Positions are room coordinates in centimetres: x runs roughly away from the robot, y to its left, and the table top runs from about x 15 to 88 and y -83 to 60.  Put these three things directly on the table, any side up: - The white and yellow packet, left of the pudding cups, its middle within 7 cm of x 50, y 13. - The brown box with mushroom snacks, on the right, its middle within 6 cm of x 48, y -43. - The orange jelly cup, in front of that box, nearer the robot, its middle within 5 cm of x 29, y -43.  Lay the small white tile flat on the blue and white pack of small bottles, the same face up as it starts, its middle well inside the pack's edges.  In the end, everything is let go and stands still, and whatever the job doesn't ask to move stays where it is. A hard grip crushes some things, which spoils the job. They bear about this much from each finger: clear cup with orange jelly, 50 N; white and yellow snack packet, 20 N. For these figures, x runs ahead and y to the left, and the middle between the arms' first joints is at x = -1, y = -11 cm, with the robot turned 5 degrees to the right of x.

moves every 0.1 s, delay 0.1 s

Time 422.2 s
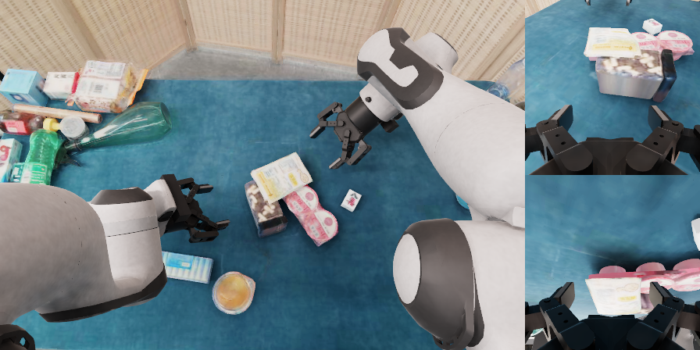C567 R531694345438572469544499410085e559591259 L474694312568565534545499411085e442553235

R498500501499499504500 L502503503
R498499500499499504500 L502502503
R498499500499499504500 L501503502
R499500500500499503500 L501502501
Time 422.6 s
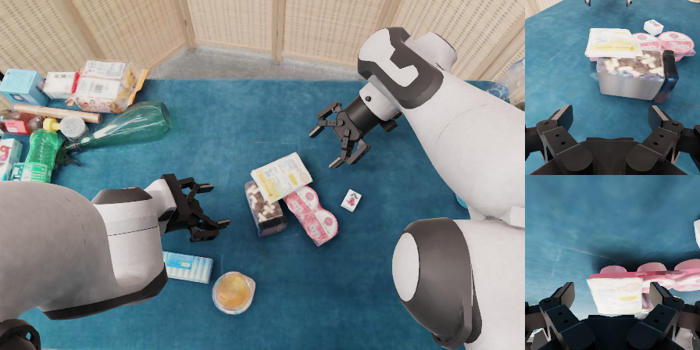C567 R531694345437571468544499410085e560592260 L474695313569564534545499411085e443554236

hold
hold
hold
hold
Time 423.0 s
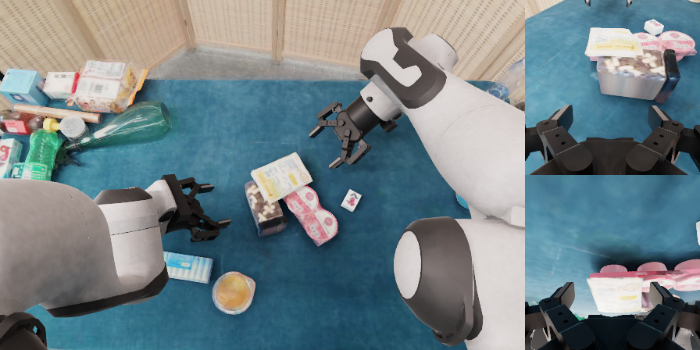C567 R531694345436569468545500411085e560593260 L474695313569563535545499411085e443554237

hold
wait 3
R499502499500500500460 L501501500501500500460
R499504499499500501460 L502502501501500500460
R497510498499500502460 L505505501500500500464
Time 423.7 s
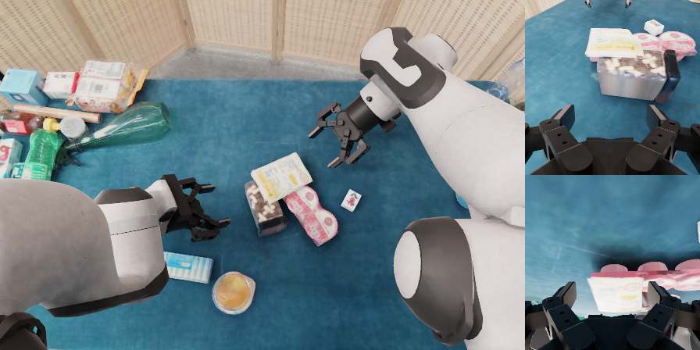C567 R531694345436569468545500411077e560594261 L474695314569563535545500411077e443554237

R496516498498499503469 L508508502500500500473
R495522498498499504478 L511511504500500500482
R494526499498499504487 L512514505500500500492
R494526499498499504500 L513515505
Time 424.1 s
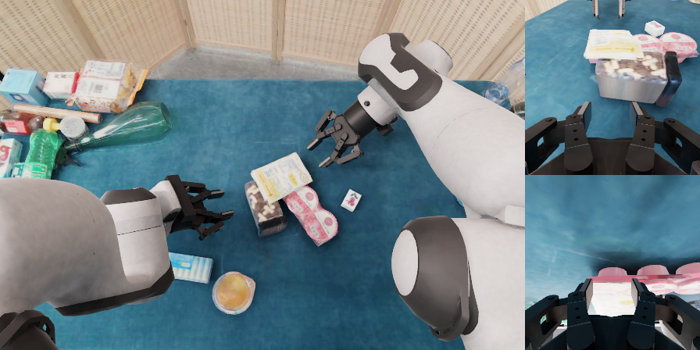C567 R529698344434567466546500411043e561596262 L476696314569562536546500411045e444555238

R493524499498500504500 L513516505
R492518499498500504500 L511514505
R492513499499500503500 L510512505
R491507499 L509509505
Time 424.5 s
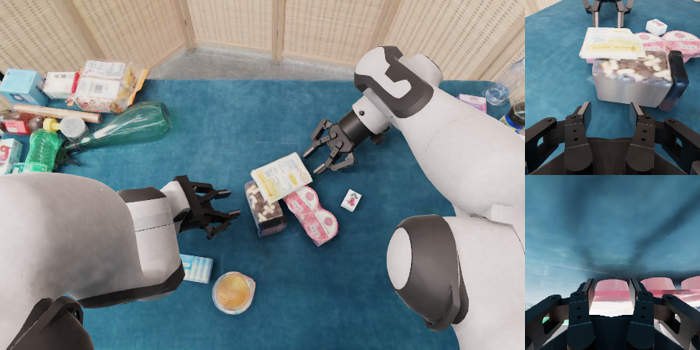C567 R527705343432564464546500411041e561601263 L480700315570562536546500411045e447557240

R490503498 L508507504
R490501497 L508506503
R490501496 L507505503
R491501495 L507505502
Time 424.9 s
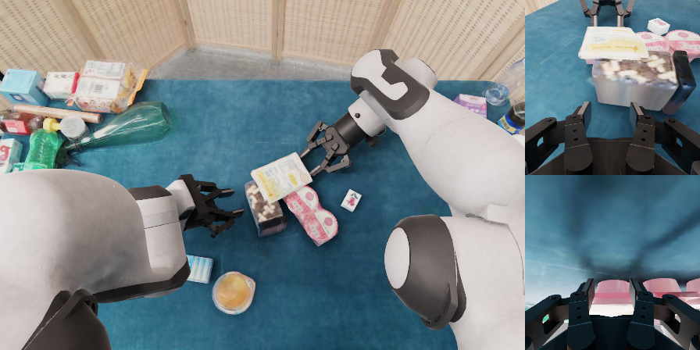C567 R524705342431562464547500412041e561603264 L481701316570562536546500411045e449559242

R492500494 L506505502
R493495494 L505504501
R494490494 L504504500
R494484494 L503503499
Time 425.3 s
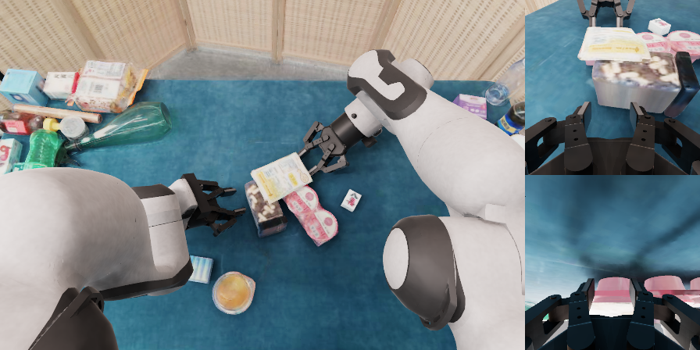C567 R522705342430561463547500412041e560602264 L482702317570562536546500411045e449559243

R494478493 L503503499
R492477491 L503503499
R490477489 L502502499
R486481486 L501502499
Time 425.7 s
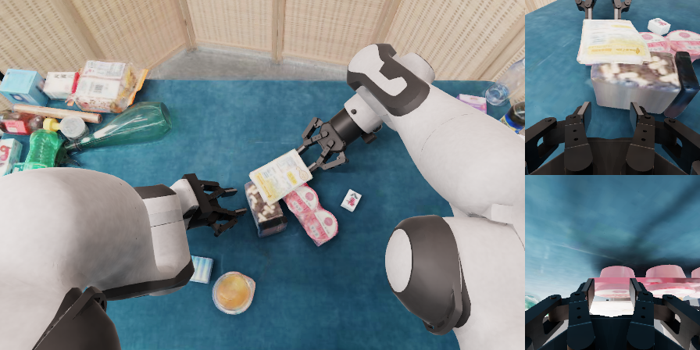C567 R521700342430562464548502412041e560599263 L483702317570562535545500411045e450560243

R483486484499502497500
R480491482498502497500 L498500501
R479494482499502497500 L497500501
R479496483499503496500 L498499501
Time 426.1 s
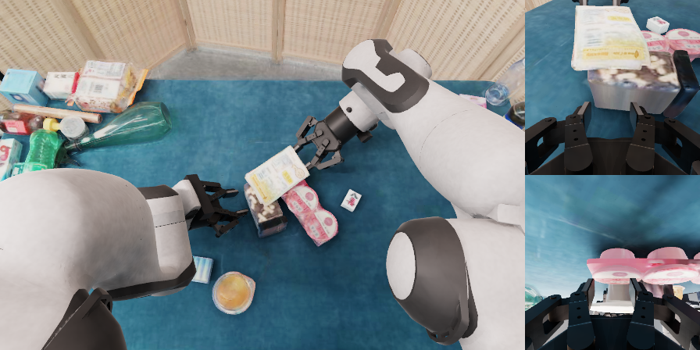C567 R517696340430561462549502413041e559595261 L483702317570563535545500411045e450560243

R480496483499503496500
R482496484500504496500
R484495485500504496500
R488496487500504496500 L500495499
